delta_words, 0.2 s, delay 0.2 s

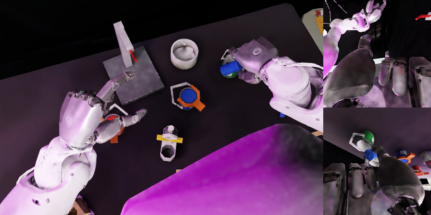R 228 687 371, 5 95 31, 27 28 -92, 30, tips -42 -77 194, -40 -121 199, -24 -81 96, -2 -80 89, 17 -88 80. L -56 512 206, 80 27 54, -24 -68 70, 72, tips -50 59 189, -52 147 194, -24 86 93, -4 87 86, 15 92 76. Camera 795, 0 94 33, 100 0 0

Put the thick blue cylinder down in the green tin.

R left 2 up 23 away 31 tipaway 8 ccw 19 tipright 30 close 12t500501500i500500500 L right 0 tipaway 0 open 2t500501500i500500500
